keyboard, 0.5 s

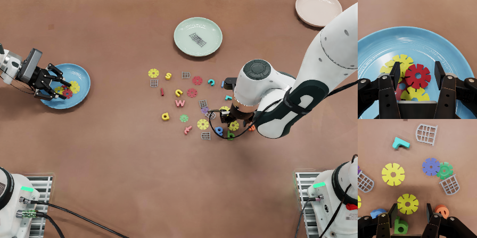R 214 1062 469, 2 100 0, 100 -2 0, 55. L -419 1054 598, 77 61 -16, -20 0 -98, 53. Camera 1083, 0 91 42, 100 0 0

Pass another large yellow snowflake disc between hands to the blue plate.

R> f3 x1
